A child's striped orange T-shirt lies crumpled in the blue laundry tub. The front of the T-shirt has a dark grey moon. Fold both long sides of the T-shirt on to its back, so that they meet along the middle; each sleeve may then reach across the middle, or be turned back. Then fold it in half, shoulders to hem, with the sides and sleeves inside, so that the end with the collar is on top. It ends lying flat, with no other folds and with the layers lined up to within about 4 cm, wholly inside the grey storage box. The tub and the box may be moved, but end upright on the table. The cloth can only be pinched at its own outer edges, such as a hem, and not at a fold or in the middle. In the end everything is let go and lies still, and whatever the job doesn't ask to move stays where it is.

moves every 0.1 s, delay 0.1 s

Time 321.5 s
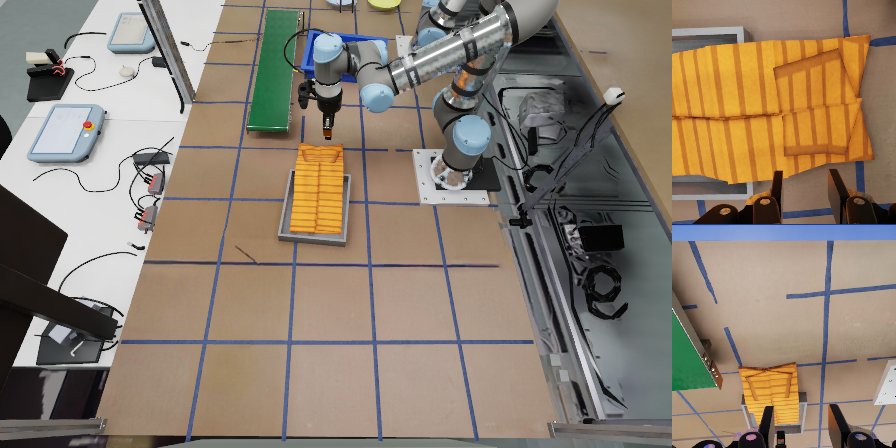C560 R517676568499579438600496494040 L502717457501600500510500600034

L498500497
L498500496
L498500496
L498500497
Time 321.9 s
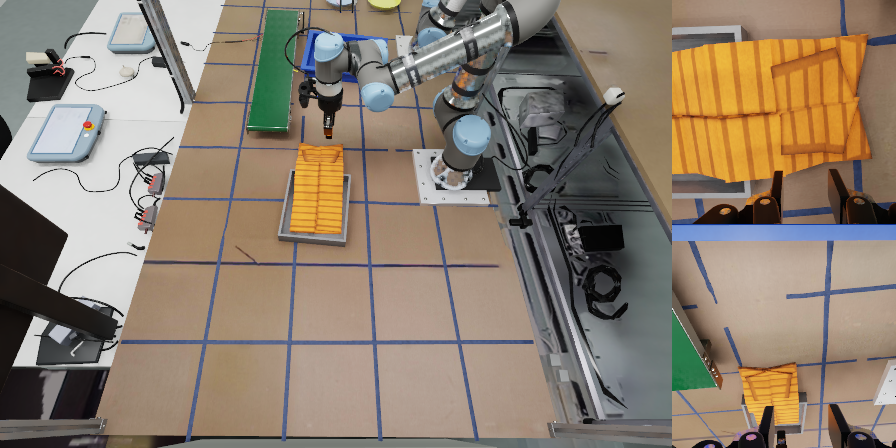C560 R517676568499579438600496494040 L502717457501600500510500600034

L498500498
hold
hold
hold
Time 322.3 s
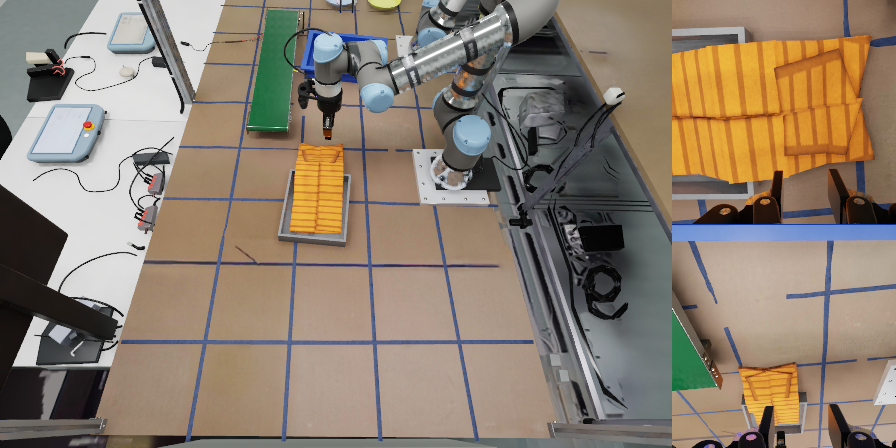C560 R517676568499579438600496494040 L501717456501600500510500600034

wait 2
L500505504500499501500
L499518512500495501500
L499536523500490501500
L502556536500485500500
L506571546501481500500
L511580553501478500500
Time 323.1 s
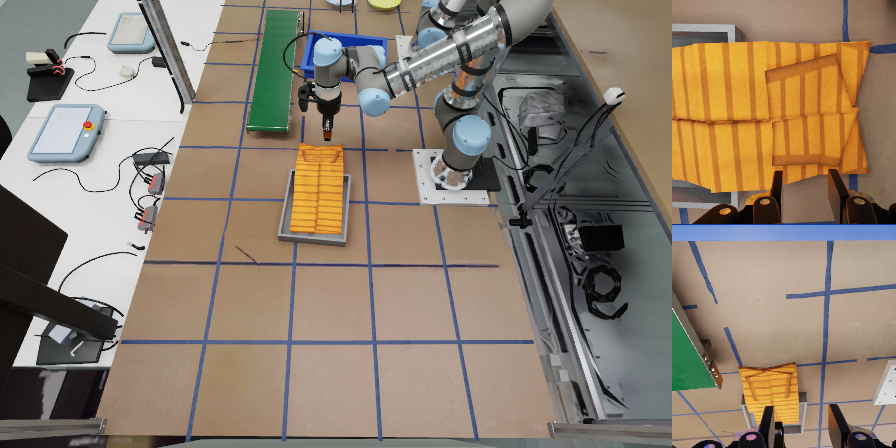C560 R517676568499579438600496494040 L501726462500600500501500600034

L517580554500478500500
L520572549500480500500
L519556539500484499500
L514538526500489499500
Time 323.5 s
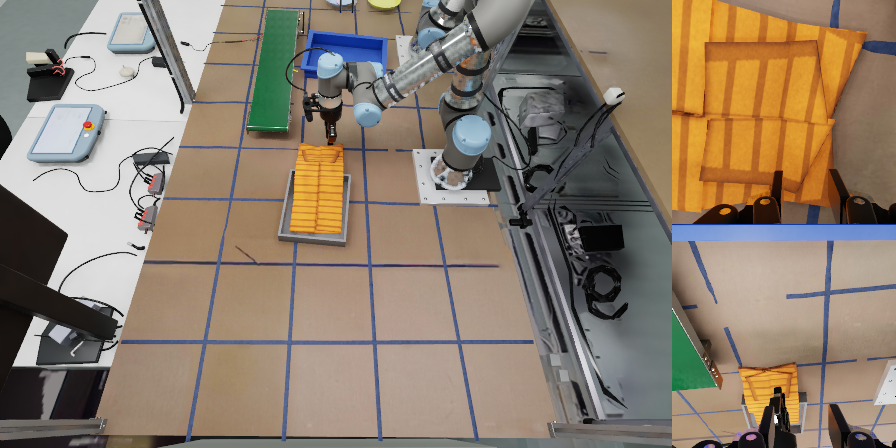C560 R517676568499579438600496494040 L504744474500600500483500599034

L510522515500494499500
L506512508500497500500
L504506504
L502503502
